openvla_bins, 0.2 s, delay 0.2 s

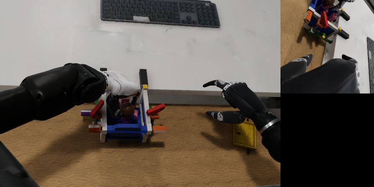R 176 15 809, -81 7 58, -14 -99 -7, 62, tips -22 77 170, -24 153 176, -27 102 120, -46 104 116, -64 103 111. L -36 43 802, 4 70 72, 64 -57 51, 35, tips -6 88 165, -5 143 176, 7 99 121, 26 105 118, 44 109 116. Camera 713, 14 -57 -81

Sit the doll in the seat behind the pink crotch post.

128 128 128 128 128 128 160 128 128 128 128 128 128 128 128 128 128 128 128 128 128 128 128 128 128 128 128 128 109 128 128 128 128 128 128 128 128 128 128 128 128 128 128 128
